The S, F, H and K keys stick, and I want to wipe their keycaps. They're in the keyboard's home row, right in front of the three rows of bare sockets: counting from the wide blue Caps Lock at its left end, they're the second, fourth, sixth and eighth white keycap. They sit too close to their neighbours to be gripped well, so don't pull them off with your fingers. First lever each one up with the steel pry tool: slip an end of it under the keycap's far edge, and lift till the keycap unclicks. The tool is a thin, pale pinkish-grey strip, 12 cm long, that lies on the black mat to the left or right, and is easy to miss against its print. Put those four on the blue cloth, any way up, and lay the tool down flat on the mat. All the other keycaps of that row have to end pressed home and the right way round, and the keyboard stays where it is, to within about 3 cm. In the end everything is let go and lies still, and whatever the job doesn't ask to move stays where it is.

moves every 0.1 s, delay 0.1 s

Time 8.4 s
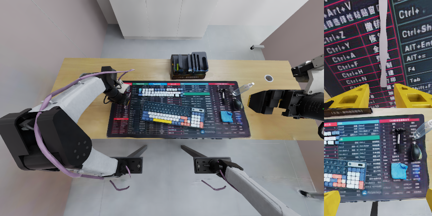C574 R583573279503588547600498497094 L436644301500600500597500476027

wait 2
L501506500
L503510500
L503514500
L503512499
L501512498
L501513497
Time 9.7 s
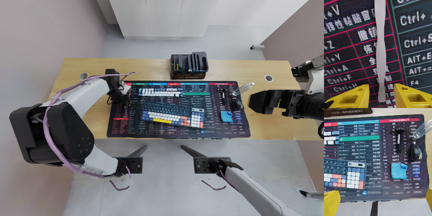C574 R583573279503588547600498497094 L437650302500600499597500475027

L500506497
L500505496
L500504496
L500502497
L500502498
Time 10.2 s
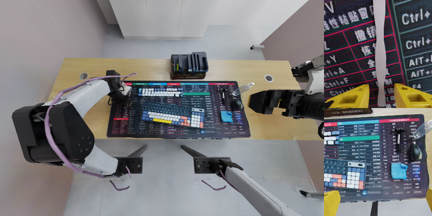C574 R583573279503588547600498497094 L437651301500600499597500475027

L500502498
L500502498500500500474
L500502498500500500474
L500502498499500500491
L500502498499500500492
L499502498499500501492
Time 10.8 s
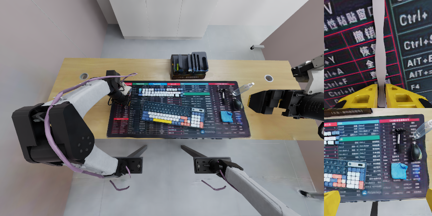C574 R583573279503588547600498497094 L437651301500600500597500475009

L499502498499500501492
L499502498
L499502498
L499502498
L499502498
L499502498
L499502498
L499502498
L499502498
L499491498501499500492
L499480498502499500492
L500460498505499500492
L500441500508499499492
L507435500509498499492
L514440500509498499492
L525458496512498498492
L534472492515497496492
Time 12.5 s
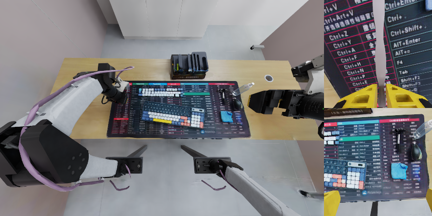C574 R583573279503588547600498497094 L440634301500600508597502477009

L540481489517497496492
L542484494519496495492
L538485502519495496492
L538485504520494496492
L538485505520494496492
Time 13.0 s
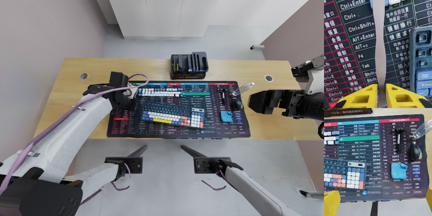C574 R583573279503588547600498497094 L455633293504598521597501477009

L536485504519494496492
L536483505520493496492
L537483505521492496492
L535483505520493496492
L534483506521493496492
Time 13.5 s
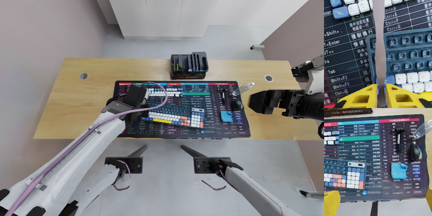C574 R583573279503588547600498497094 L472633289507593536598501478009

L533482507521492495492
L531482507522492495492
L530481508522492494492
L527483509519492495492
L525485510515492495492
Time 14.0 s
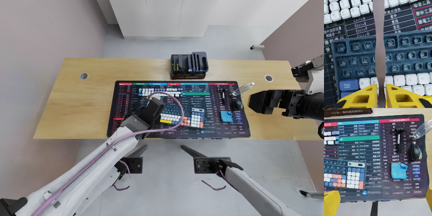C574 R583573279503588547600498497094 L486634285508586550598503480009

L521487511511493496492
L514491511508494497492
L512492511507495498492
L513489511507496497492
L514489511507497497492
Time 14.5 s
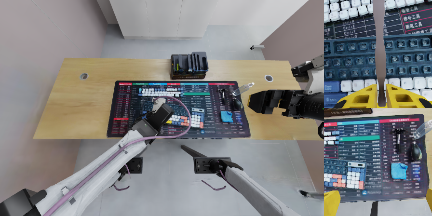C574 R583573279503588547600498497094 L492635284507583555599503484009

L514488512507497497492
L514487513508497497492
L514487513508498497492
L514487512507498497492
L511486512507498496492
